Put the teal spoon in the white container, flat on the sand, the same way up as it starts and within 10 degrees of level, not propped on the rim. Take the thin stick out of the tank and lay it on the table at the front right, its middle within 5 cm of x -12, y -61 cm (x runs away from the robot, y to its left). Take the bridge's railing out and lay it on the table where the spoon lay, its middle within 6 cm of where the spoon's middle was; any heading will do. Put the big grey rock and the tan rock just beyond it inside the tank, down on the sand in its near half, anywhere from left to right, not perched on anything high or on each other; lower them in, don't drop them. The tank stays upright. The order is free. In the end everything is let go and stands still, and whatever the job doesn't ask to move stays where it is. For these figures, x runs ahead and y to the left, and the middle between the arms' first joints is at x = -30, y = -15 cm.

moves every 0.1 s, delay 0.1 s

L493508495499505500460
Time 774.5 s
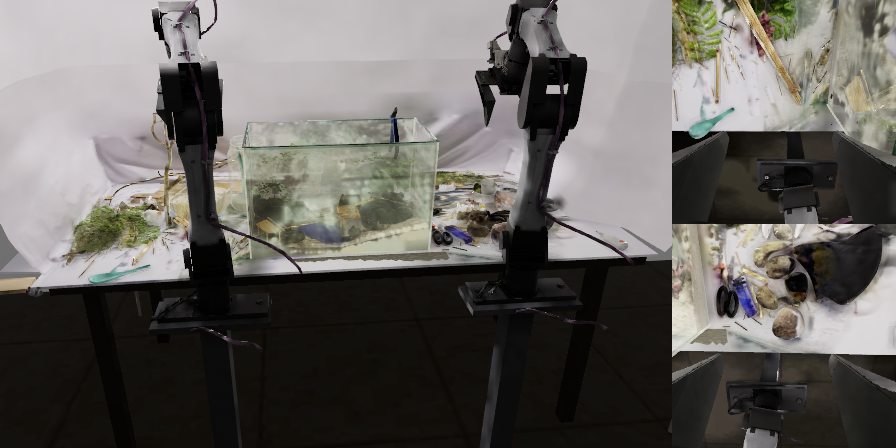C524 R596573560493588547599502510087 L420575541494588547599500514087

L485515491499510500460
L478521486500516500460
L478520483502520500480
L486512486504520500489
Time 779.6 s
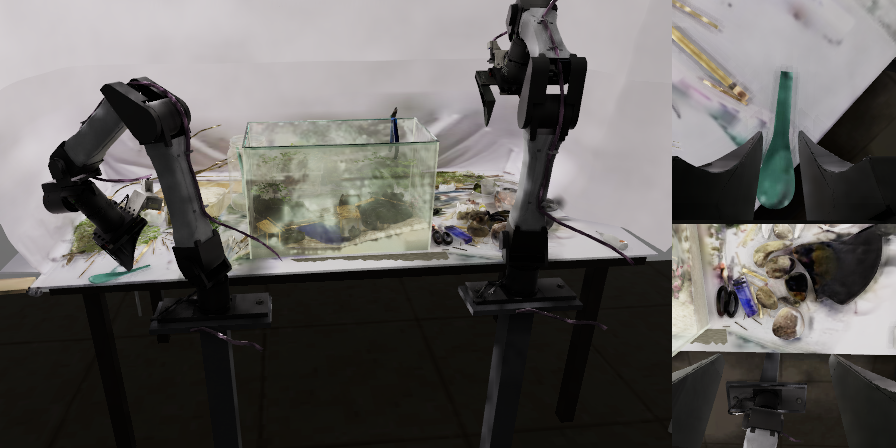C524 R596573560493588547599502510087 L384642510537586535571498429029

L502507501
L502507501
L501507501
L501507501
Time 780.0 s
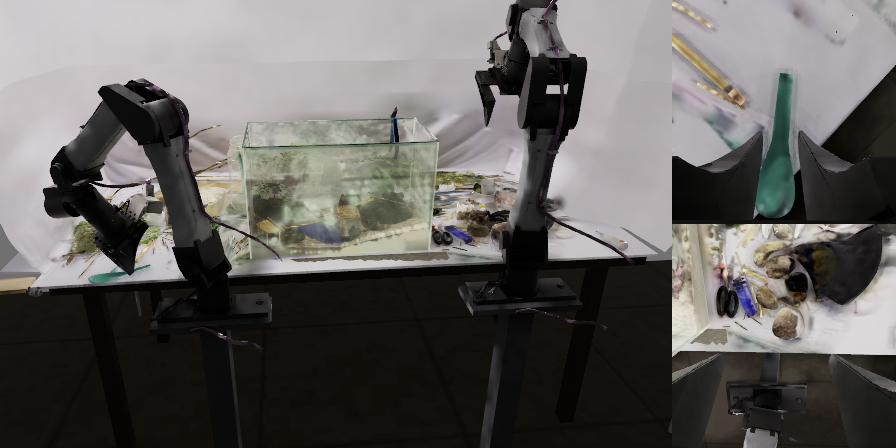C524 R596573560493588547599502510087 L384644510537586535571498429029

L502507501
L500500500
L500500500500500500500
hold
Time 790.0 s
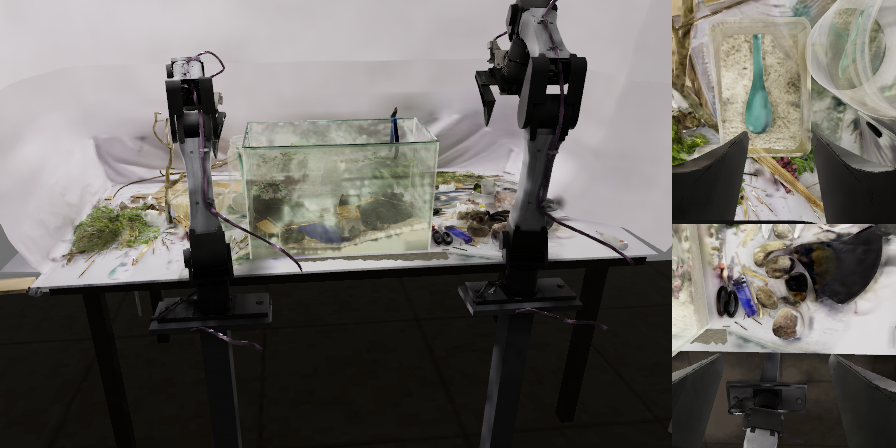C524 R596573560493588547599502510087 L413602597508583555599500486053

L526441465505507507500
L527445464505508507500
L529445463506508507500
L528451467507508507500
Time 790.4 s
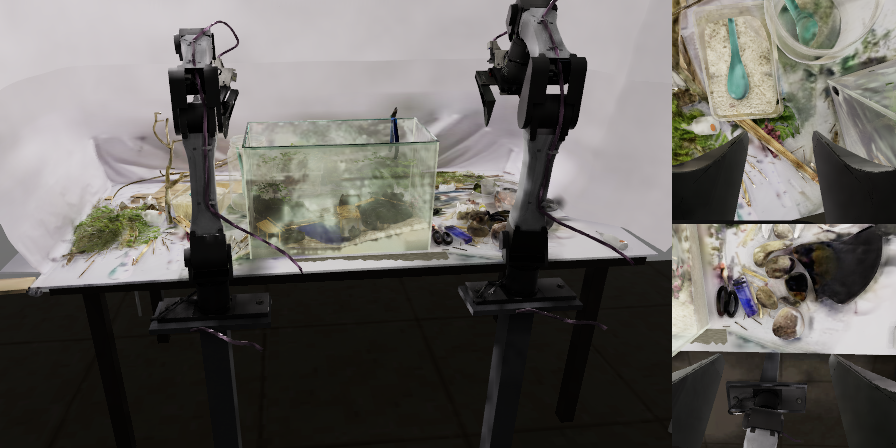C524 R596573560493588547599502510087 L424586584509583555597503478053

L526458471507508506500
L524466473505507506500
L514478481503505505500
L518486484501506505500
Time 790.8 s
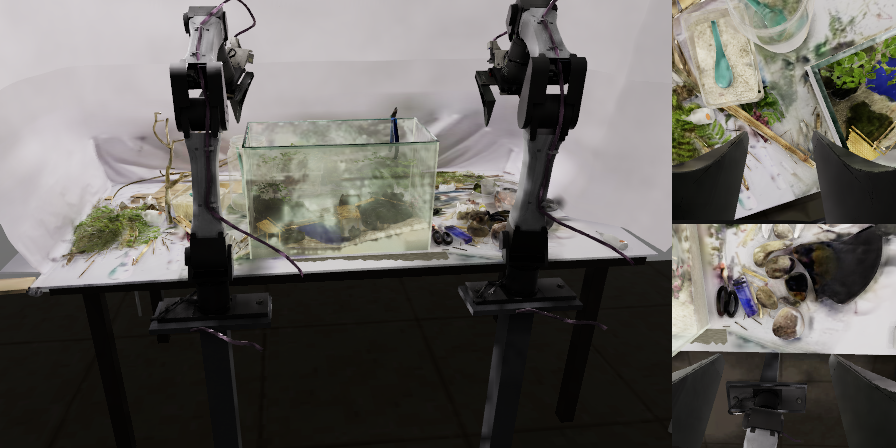C524 R596573560493588547599502510087 L434574575512581558595508470053

L524489483500506505500
L533489479499508505500
L523489484500506504500
L521494485499505504500
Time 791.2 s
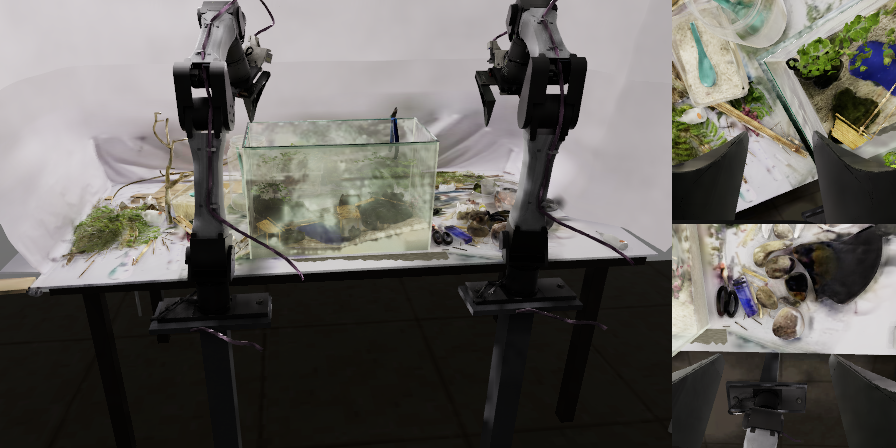C524 R596573560493588547599502510087 L444573569514583554591510461053

L524500486498505504500
L533503483497507504500
L522502485497505503500
L518509486495504504500
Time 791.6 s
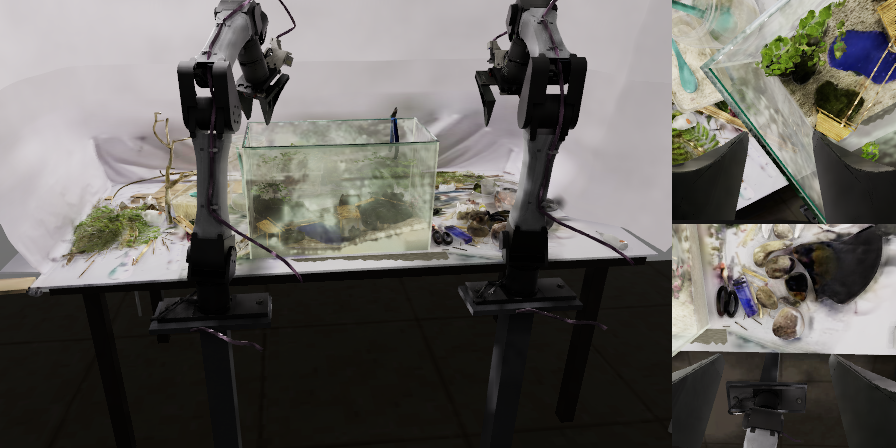C524 R596573560493588547599502510087 L455574565516585550587511452053

L519516487493505504500
L527522485491508505500
L519516489494506504500
L517521490493505504500
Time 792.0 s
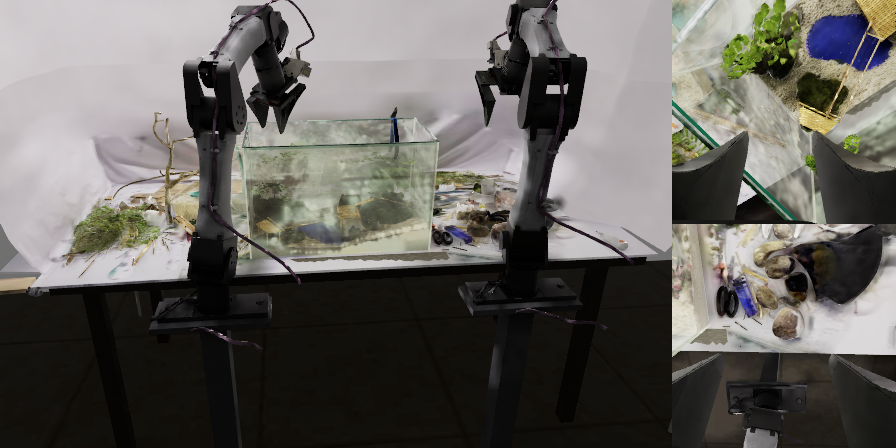C524 R596573560493588547599502510087 L463578561518589542582510444053

L517527490491506504500
L522532490490508505500
L516523495493506503500
L516527496492506503500
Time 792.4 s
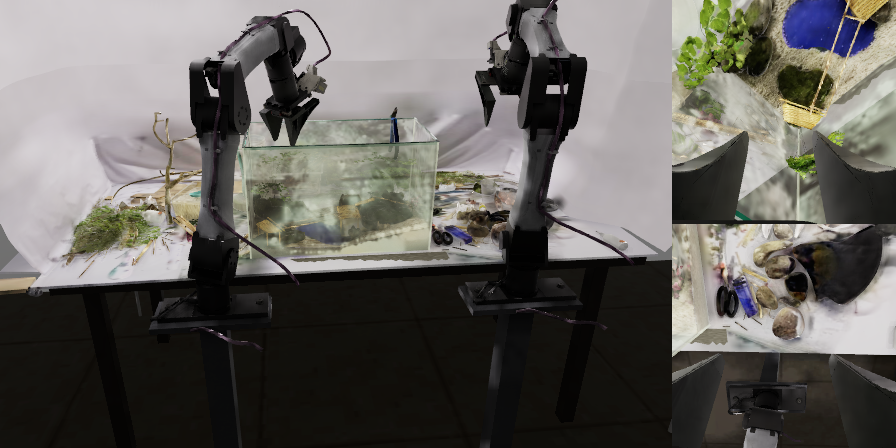C524 R596573560493588547599502510087 L470586556518593532577507437053

L517534495491508504500
L523541492489510505500
L516533495491508504500
L514533495491508503500
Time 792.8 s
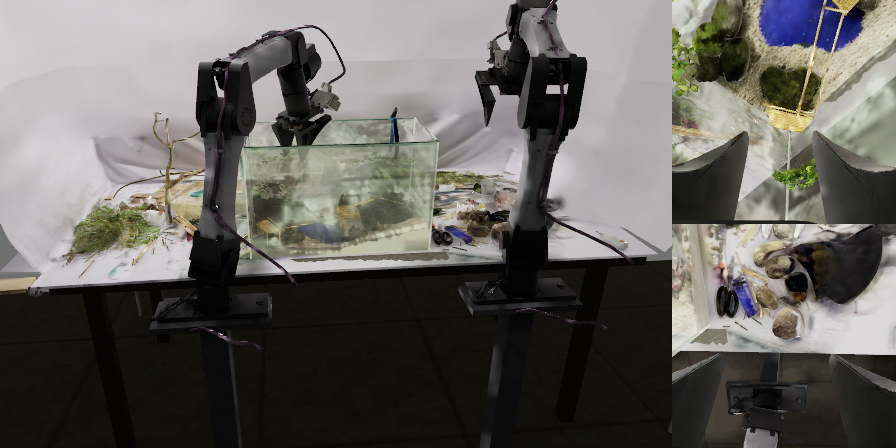C524 R596573560493588547599502510087 L476594554516596523572505431053

L515535494491508502500
L520542491490511503500
L516534493491509502500
L512533493492508502500
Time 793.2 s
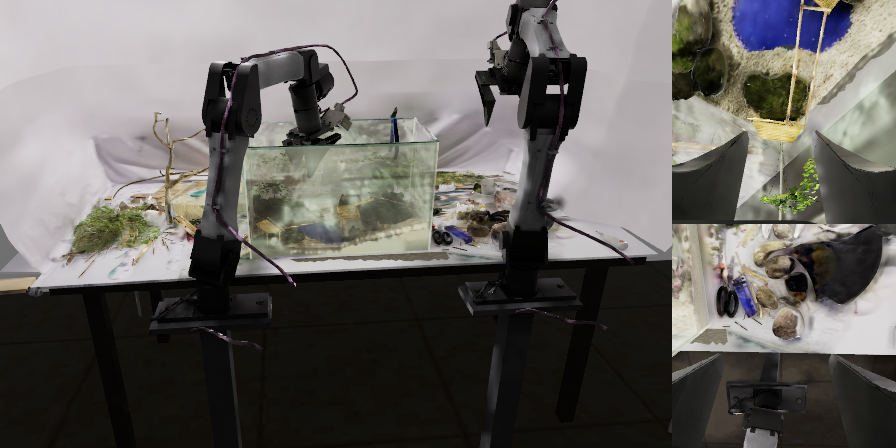C524 R596573560493588547599502510087 L481604551515598514567501426053

L510532495494507501500
L510533494493507502500
L509531494493507502500
L506523496495505501500
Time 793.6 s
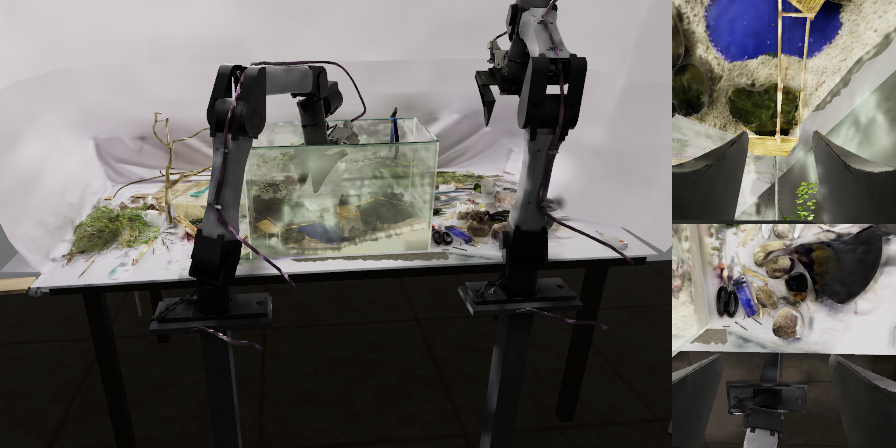C524 R596573560493588547599502510087 L484613549514599509563498422053

L503520497496504500500
L502518498497503500500
L502518498497503501500
L502517498497502501500
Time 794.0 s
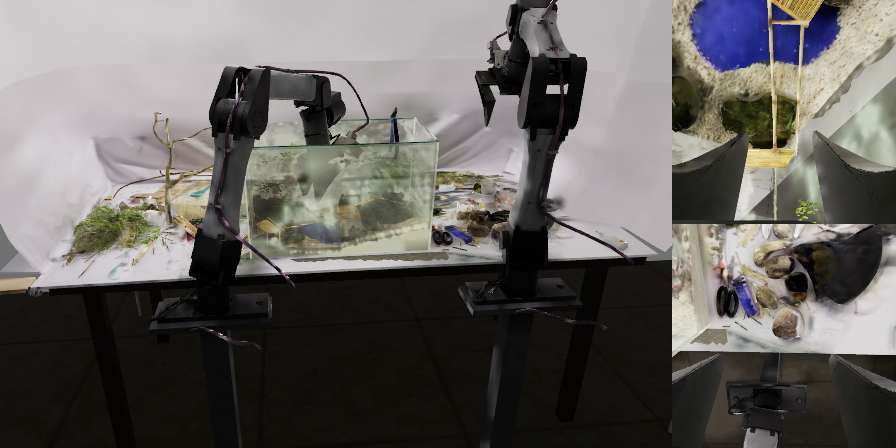C524 R596573560493588547599502510087 L485617549514599507561496421053

L502516499497502501500
L501517498497502501500
L501517498497502501500
L501516498497502501500
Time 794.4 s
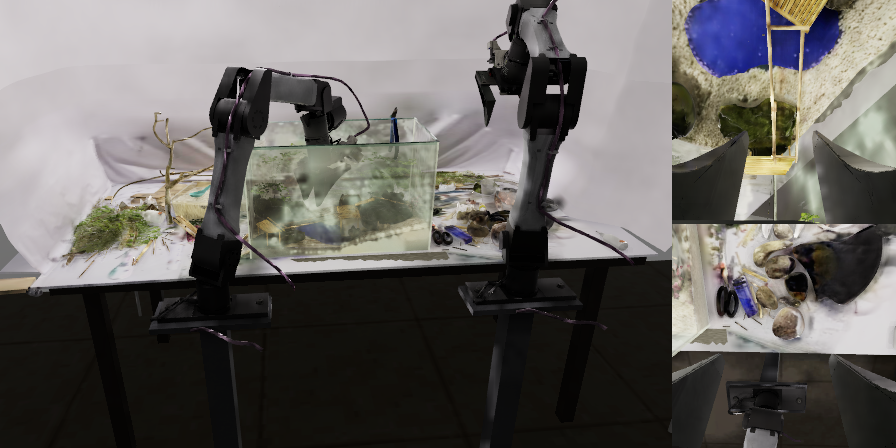C524 R596573560493588547599502510087 L485620549514599506561496421053

L501513498497502500500
L501511498497502500500
L501509498497502501500
L501508499497502501500
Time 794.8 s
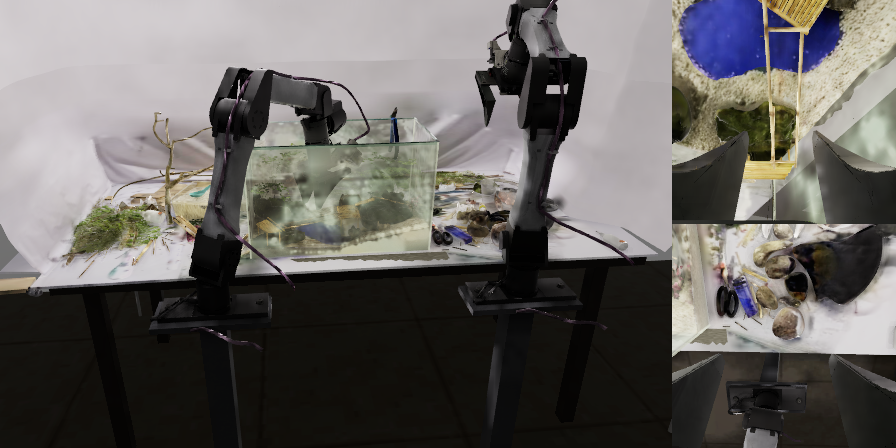C524 R596573560493588547599502510087 L485622548514599506561496421053

L501508499498502501500
L501508499498502501500
L501507499498502500500
L500507499498502500500
L500507499498502501500
L500507499498502501500
L500507500498502500500
L500506500498502500500
L500506500498502500500
L500507500498502501500
L500506500498502501500
L500506500
L500506500
L500506500
L500506500
L500506500
L501503500
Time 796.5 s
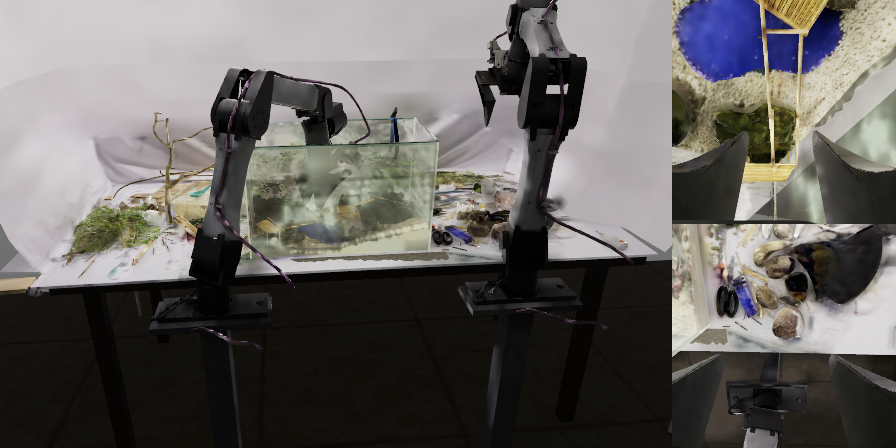C524 R596573560493588547599502510087 L485623548514599505560495420053

hold
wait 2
L502507498
L503513497
L502515496
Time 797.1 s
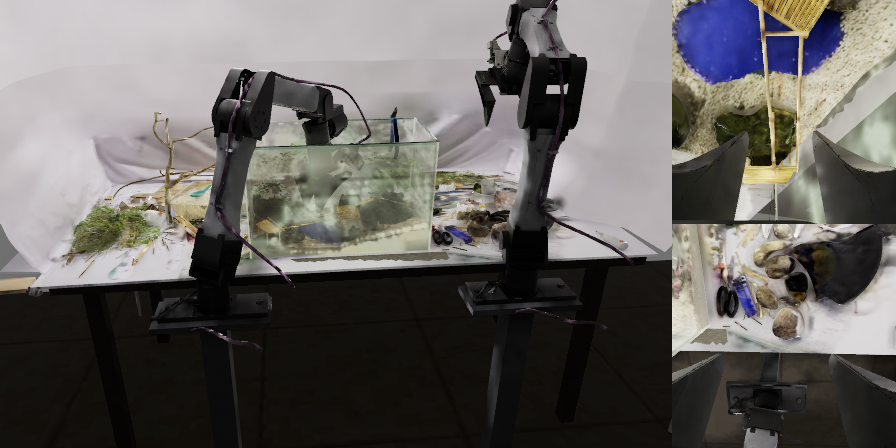C524 R596573560493588547599502510087 L485625549514599504559495420053

L500514495
L500512497
L500512497
L500512497
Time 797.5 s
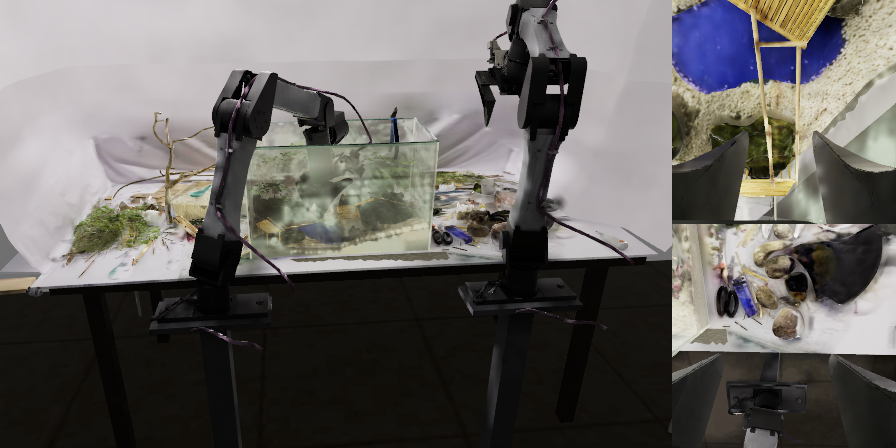C524 R596573560493588547599502510087 L486628548514599504559495419053

L500510497
L499510498
L499511498
L499509497
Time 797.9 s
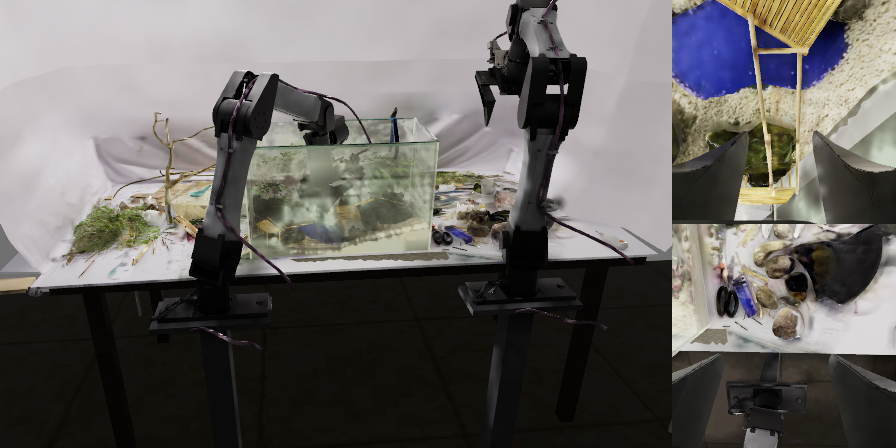C524 R596573560493588547599502510087 L486631548514599505559496419053

L499506497
L500504498
L500504498
L500504498
L500504498
L500503498
L500504498
L500503498
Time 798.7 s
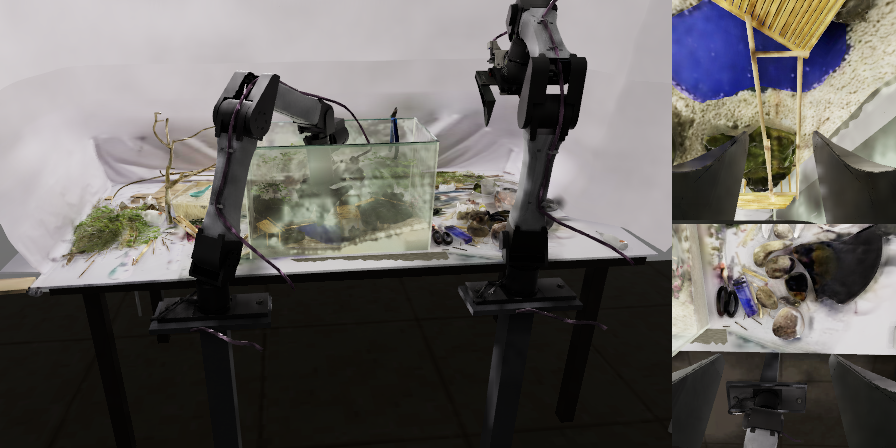C524 R596573560493588547599502510087 L486632548514599504559495419053

L500502498
L500502498
L500502499
L500502499
L500502499
L500502499
L500502499
L500502499
L500502499
L500502499
hold
L500501499500499499460
L500500499500499499460
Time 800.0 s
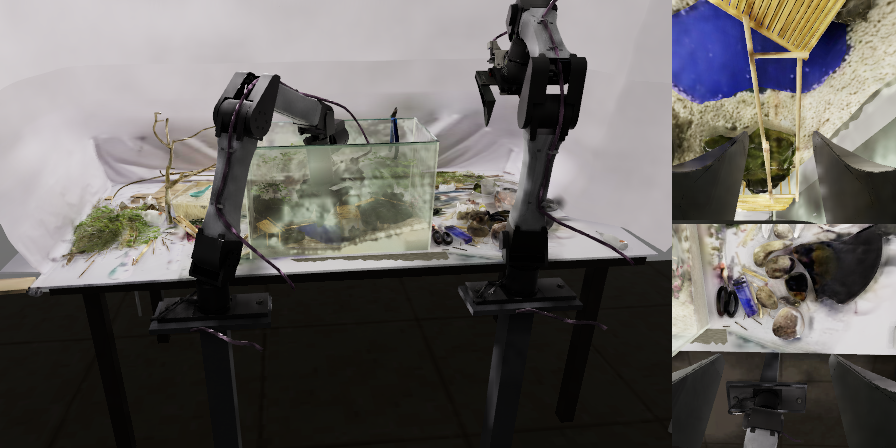C524 R596573560493588547599502510087 L486633547514599504559495419044

L499499499500500500465
L499498500500500500472
L499498500500500500472
L499498500500500500472
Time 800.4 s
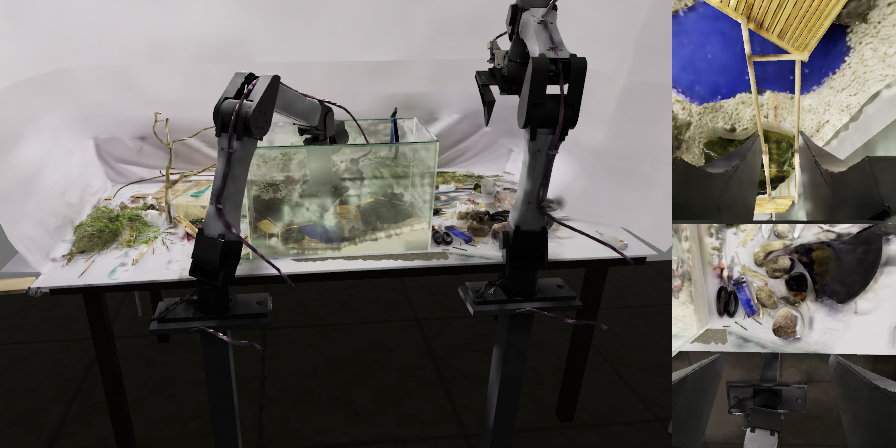C524 R596573560493588547599502510087 L486633547514599504559495419029

L500498500
L500498500
L500498500
L500498500
hold
hold
hold
hold
hold
hold
L500498501
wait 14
L500489501
L501479501
L501469514504500498490
L500464527507501498490
L498457536510502498490
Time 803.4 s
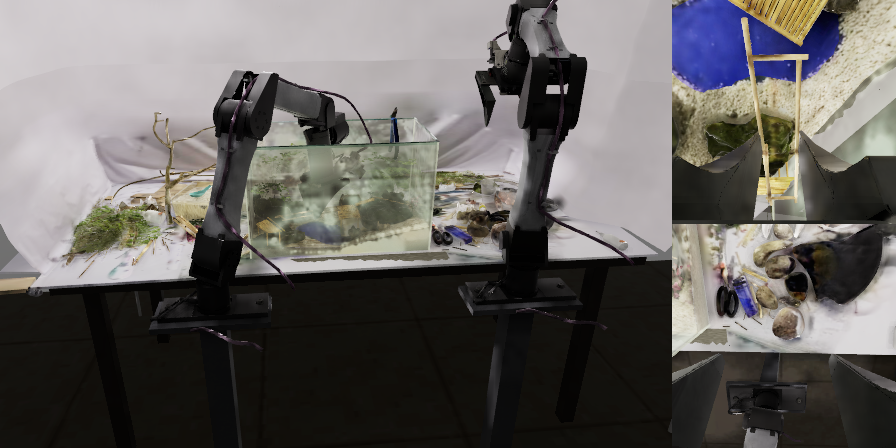C524 R596573560493588547599502510087 L486626548513599503559495419029

L493456542511502499490
L490453535512501501490
L488449526513501503490
L487444513515500504490
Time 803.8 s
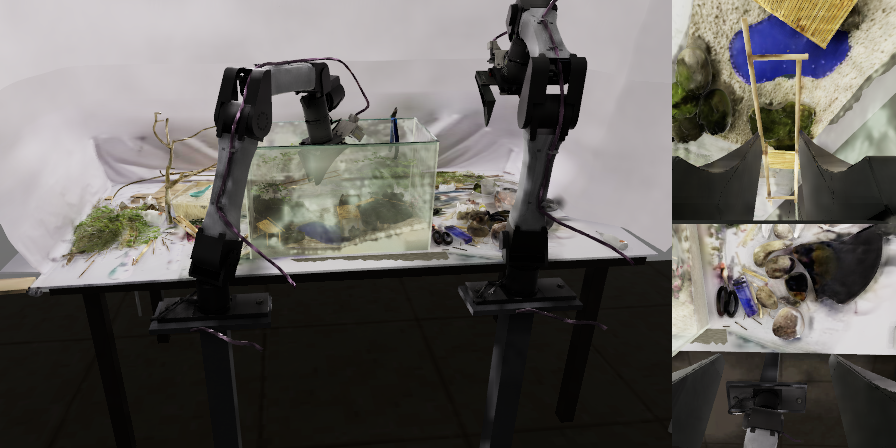C524 R596573560493588547599502510087 L486608558518597515558502418029

L486441507517498503490
L482440497517497503490
L480432490520496502490
L474429484522496501490
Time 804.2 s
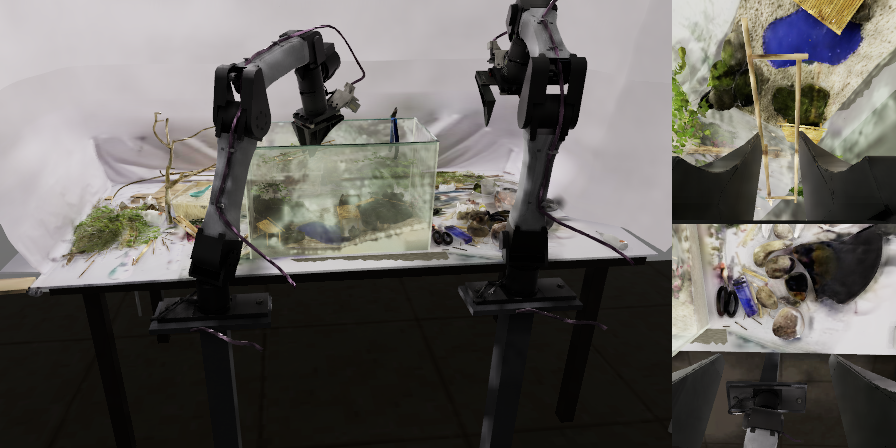C524 R596573560493588547599502510087 L482590559516595528558514420029

L470432479522495501490
L464450480517495502490
L462466484512495503490
L459479486508495504490
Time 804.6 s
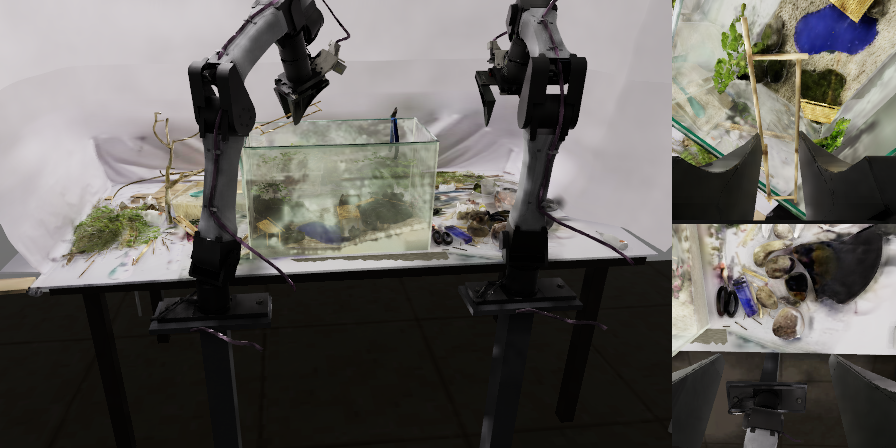C524 R596573560493588547599502510087 L474569552517586548561529426028

L468493492503496505490
L465502493500497506490
L461507492498497506490
L454508489498497506490
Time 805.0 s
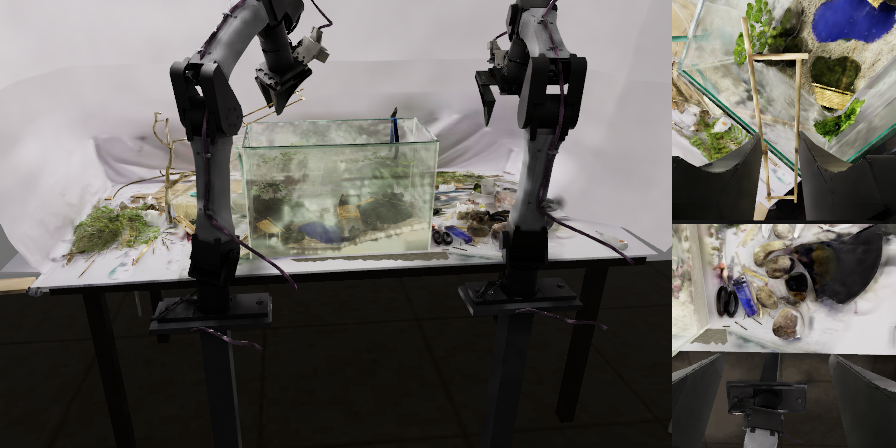C524 R596573560493588547599502510087 L464564548514584553564533431028

L467504491499499504490
L469506491498500503490
L466511491496500503490
L460515489495499504490
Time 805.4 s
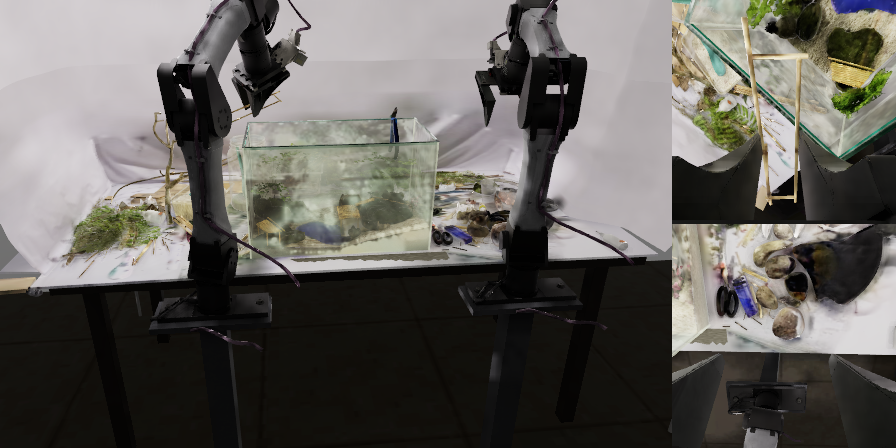C524 R596573560493588547599502510087 L451565545508585553566535434028

L471512491497500503490
L473513491497501502490
L469516490496501502490
L462519489495500502490
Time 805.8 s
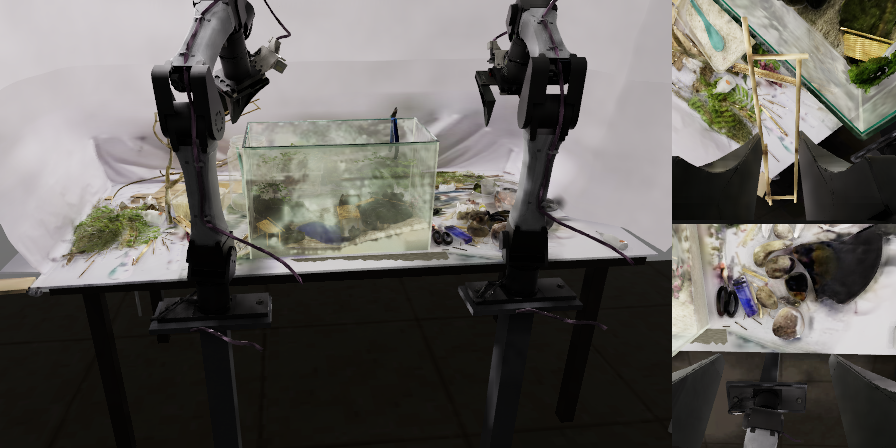C524 R596573560493588547599502510087 L440568541505587550568534435028

L473514493496502502490
L476517494496503502490
L474523492495503501490
L467528489493501501490
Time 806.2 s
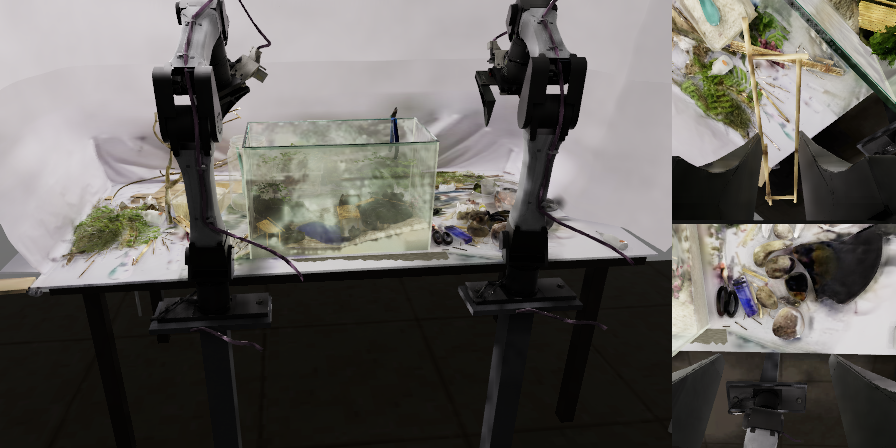C524 R596573560493588547599502510087 L429572537503589546569531435028

L477521492495502501490
L480524493495504500490
L479530492494504499490
L475536489493504499490
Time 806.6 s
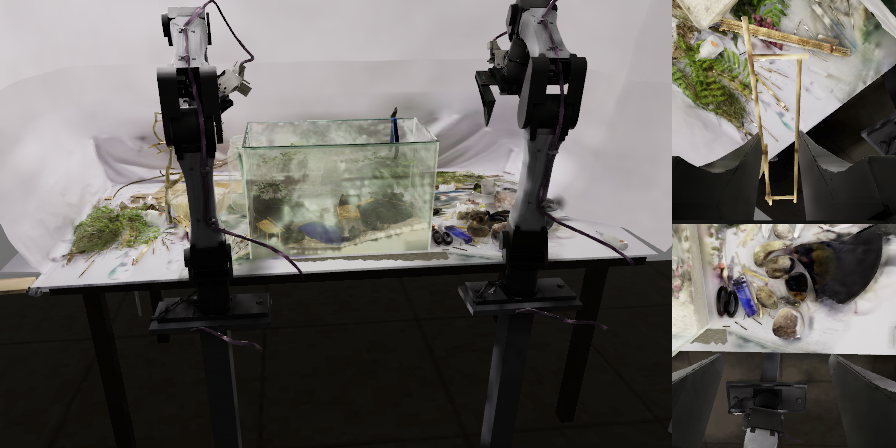C524 R596573560493588547599502510087 L421579534502592540570528434028

L483529493494504500490
L485529492494505499490
L483532490494505498490
L478539487493504498490
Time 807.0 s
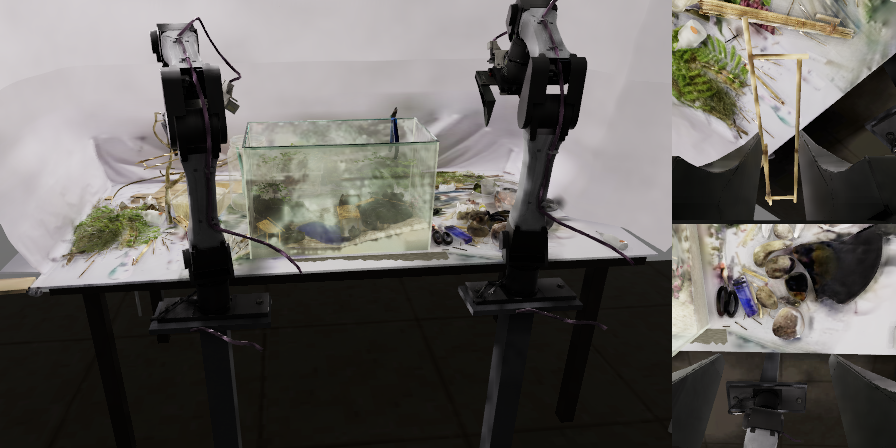C524 R596573560493588547599502510087 L414587531503594534570522432028

L485530491495504498490
L486531490494505498490
L484534490494505497490
L480541486492505496490
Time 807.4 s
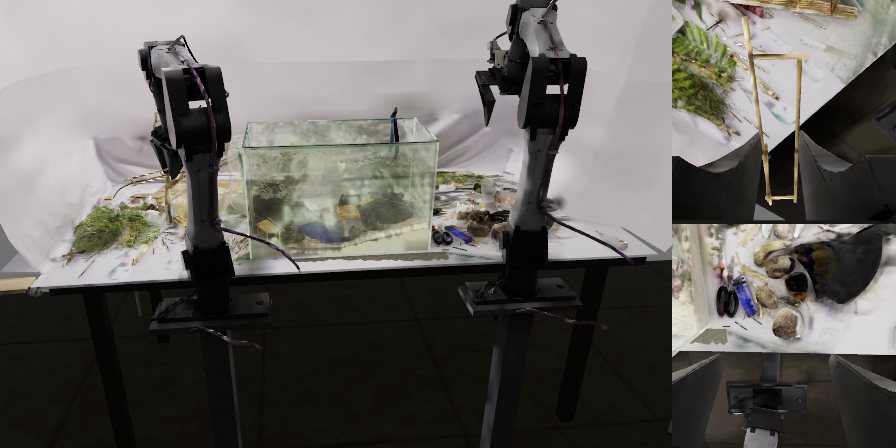C524 R596573560493588547599502510087 L408596527505596528569517430028

L486533490494505496490
L486535490494506496490
L485538489494506495490
L481545485492505494490
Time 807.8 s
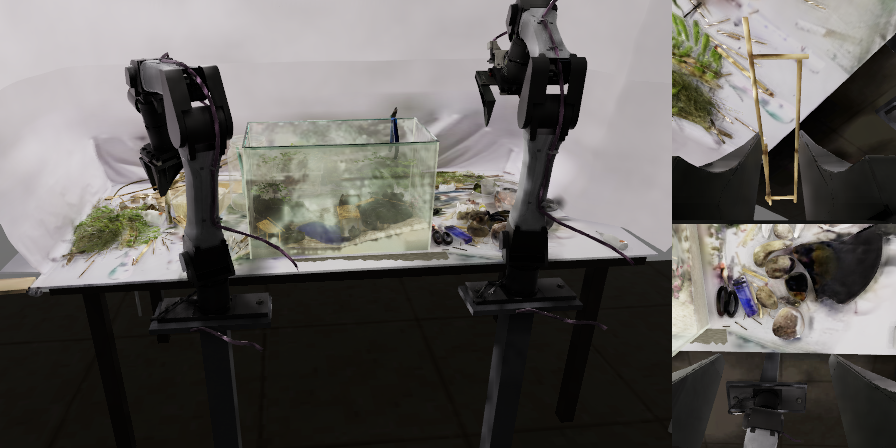C524 R596573560493588547599502510087 L402605523508597523568512427028

L487536488493505495490
L489536488494505495490
L487538487495505495490
L484546483494505494490
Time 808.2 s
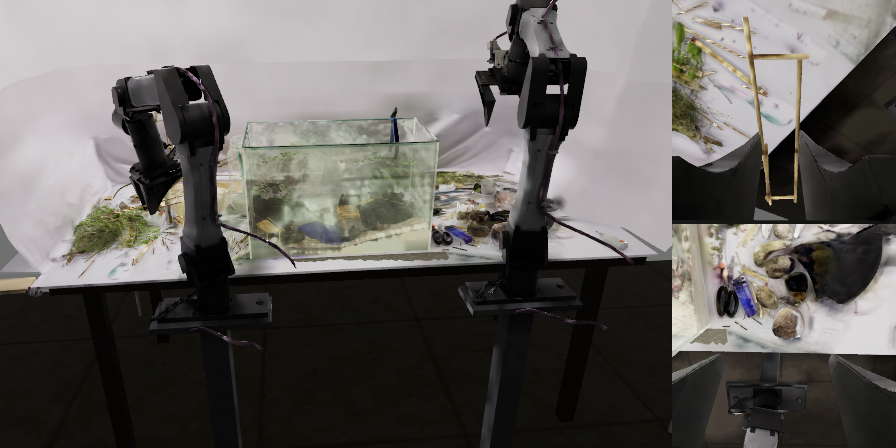C524 R596573560493588547599502510087 L396615520512598518566505425028

L490537485494505494490
L492537486495505494490
L491539486496505495490
L491543484495504494490
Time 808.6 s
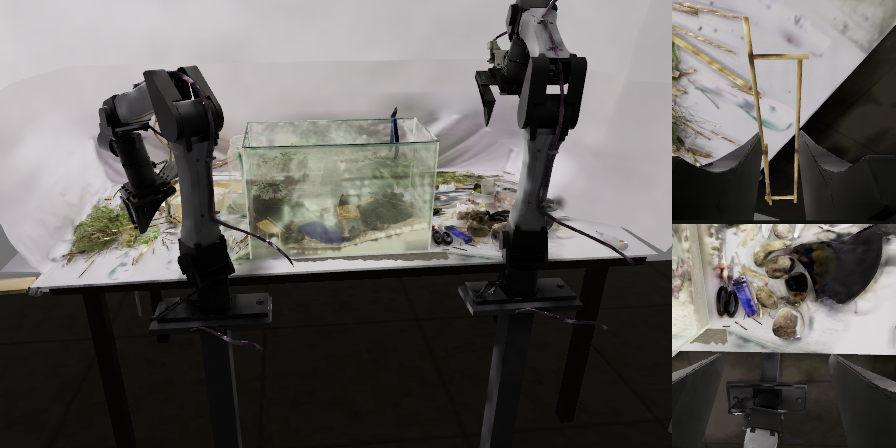C524 R596573560493588547599502510087 L391625516516598514564500423028

L497533486495504495490
L500529489496504496490
L500528490497503497490
L501530489496502496490
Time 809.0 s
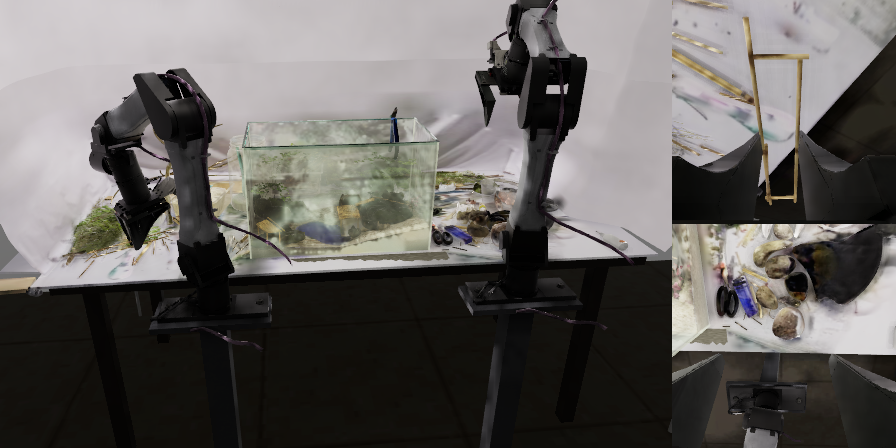C524 R596573560493588547599502510087 L388633514519598511562497422028

L503528489496501496490
L503523490497501497490
L504520490497501497490
L505519491497501497490
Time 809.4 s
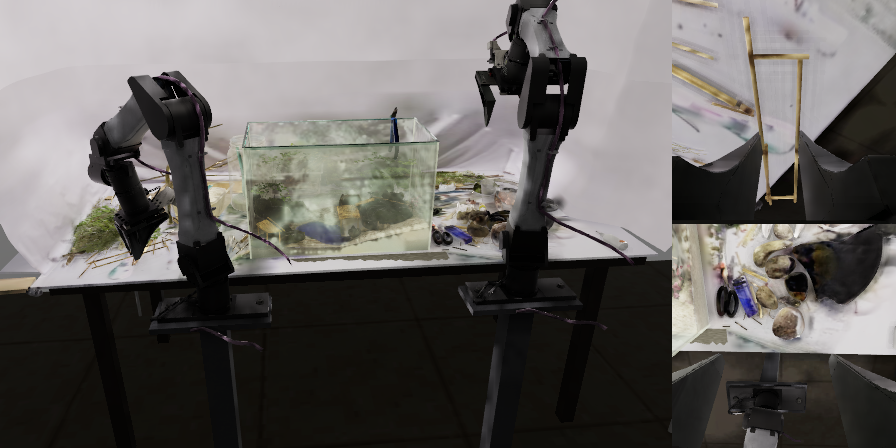C524 R596573560493588547599502510087 L387638514520597511561496421028

L505520491497500497490
L505520491497500497490
L506520491497500497490
L506518491497500497490
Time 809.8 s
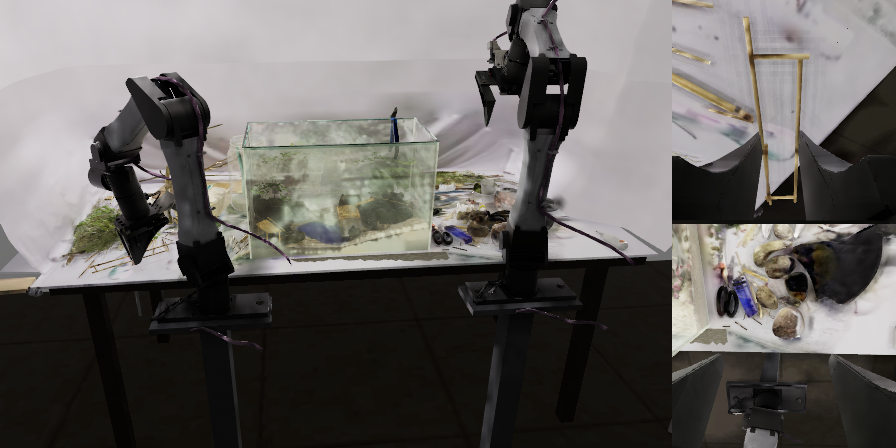C524 R596573560493588547599502510087 L387641514519597511561497421028

L506515491497500497490
L506512491497500497490
L506512491497500497490
L506512491497500497490
L506512491497500497490
L505511492497500497490
L506511492497500497490
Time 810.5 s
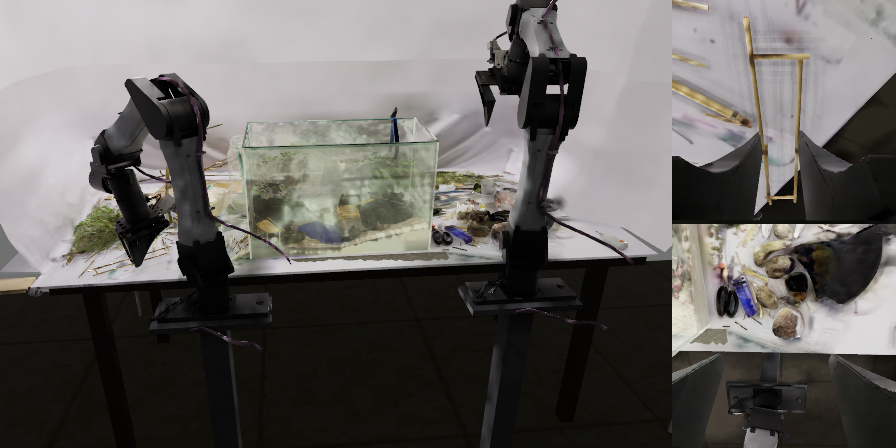C524 R596573560493588547599502510087 L388643513520597510561496421028

L504509493497500498490
L503507494
L503507494
L503507494
L503507494
L503507494
